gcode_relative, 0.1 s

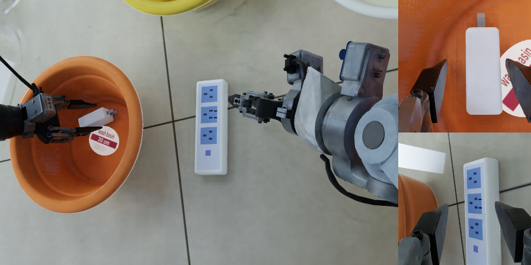R 455 -29 115, 30 74 -60, 4 -64 -77, 42. L 451 318 28, 22 -54 -81, -92 -38 0, 50. Camera 301 -201 716, 16 37 -92, 7 -93 -37

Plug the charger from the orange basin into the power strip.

T1 G91 G1 X0.0 Y0.0 Z0.0 A0.0 B0.0 C0.0 S41.6
T2 G91 G1 X0.0 Y1.0 Z1.0 A0.0 B0.0 C0.0 S49.7
